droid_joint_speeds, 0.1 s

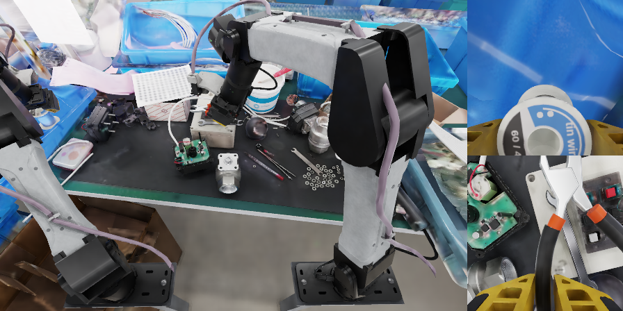R joints 31 114 98 -60 -12 -36, 359 26 130, 11 30 -95, 93 -36 -1, 12. L joints 38 146 137 -63 5 16, 452 571 66, 29 14 -95, 37 -93 -2, 58. Camera -76 0 566, 59 0 -81, -1 -100 0

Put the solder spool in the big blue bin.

[-0.01, 0.00, 0.00, 0.00, 0.00, -0.01, 1.00, 0.00, 0.11, 0.04, -0.01, 0.02, -0.02, 0.83]
